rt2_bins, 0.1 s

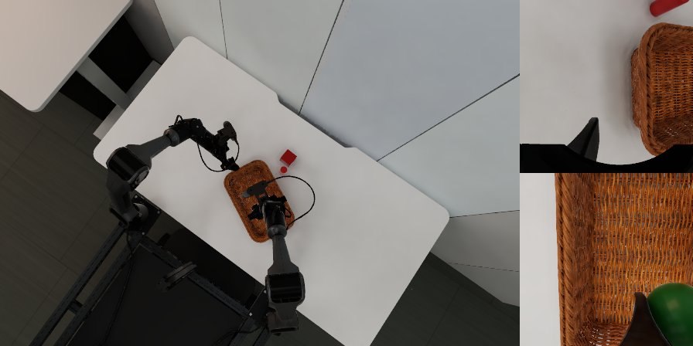R 283 -62 118, 6 14 -99, 88 -48 -1, 44. L 360 141 128, 4 -58 -81, -42 -75 52, 100. Camera 213 -84 1403, 12 8 -99, 55 -83 0

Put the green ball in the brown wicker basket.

0 128 128 121 128 128 128 159 127 123 121 128 128 128 104
